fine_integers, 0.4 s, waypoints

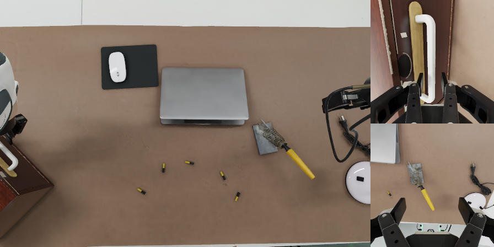R 553 -385 311, -6 -1 -100, 7 -100 1, 88. L 487 524 159, -45 43 -78, 56 -55 -62, 34. Camera 451 4 866, 12 -2 -99, -2 -100 2
55315,-38483,31129,31278,1114,-1010,8780,48651,52354,15891,-23062,-9693,3472,3397

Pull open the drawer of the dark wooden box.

55316,-38482,31130,31279,1114,-1009,8780,47241,53122,14182,-23135,-9667,3317,3415
